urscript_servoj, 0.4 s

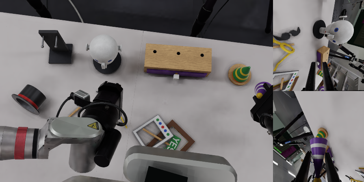R joints -4 -61 23 -108 -11 29 74, 365 -326 151, 69 10 -71, -69 36 -62, 34. L joints -39 42 -74 -111 -23 65 -98, 320 94 129, 71 -15 -69, 70 3 72, 15. Camera 129 11 934, 24 3 -97, 13 -99 0
servoj([-0.0723, -1.0590, 0.4007, -1.8862, -0.1841, 0.5079, 1.2973]) # right
rq_move(155) # right
servoj([-0.6733, 0.7403, -1.2988, -1.9388, -0.4006, 1.1307, -1.7067]) # left
rq_move(211) # left

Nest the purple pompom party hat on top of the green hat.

servoj([-0.3172, -1.0566, 0.3847, -1.7518, -0.7066, 0.6578, 1.5268]) # right
rq_move(163) # right
rq_move(209) # left
